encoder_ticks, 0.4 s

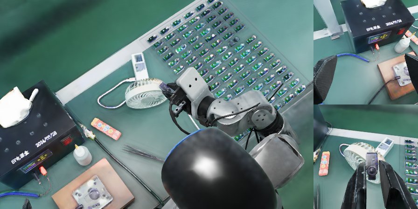R joints -11 -29 -14 -57 96 72 -60, 268 -120 139, 88 21 -43, 22 -98 -3, 14. L joints 24 79 79 -22 -68 81 -41, 230 286 223, 75 -31 -58, -35 -93 3, 82. Camera -6 123 937, 30 -23 -92, -61 -79 0
1917,1713,1894,1400,3141,2866,1368,14,2318,2952,2945,1796,1272,2969,1582,82

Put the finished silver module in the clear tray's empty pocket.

1941,1726,1861,1470,3071,2762,1201,0,2318,2952,2945,1796,1272,2969,1582,82
